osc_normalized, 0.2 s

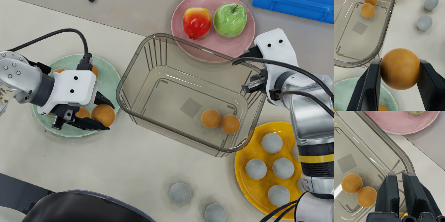R 397 -102 119, 44 40 -80, 67 -74 -1, 7. L 227 119 150, 14 -72 -67, -98 -17 -2, 33. Camera 68 -43 695, 35 12 -93, 33 -94 0

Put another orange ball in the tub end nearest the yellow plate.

[0.000, 0.000, 0.000, 0.000, 0.000, 0.000, 1.00, 0.191, -0.120, 0.086, 0.037, -0.012, 0.029, 0.44]
